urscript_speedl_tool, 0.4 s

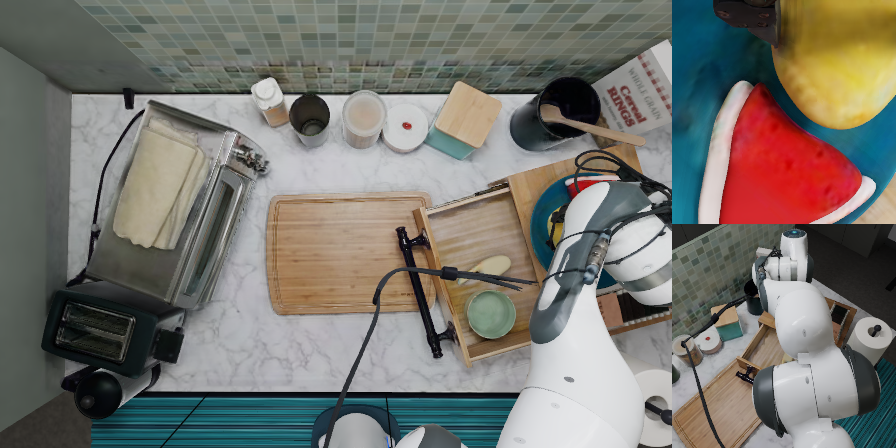R 468 870 27, 0 100 0, -89 0 46, 77. Camera 1071, -1 100 4, 100 1 0

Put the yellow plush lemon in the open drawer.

speedl(in_tool([0.034, 0.059, -0.001, 0.01, 0.01, -0.08]), a=5)
rq_move(150)
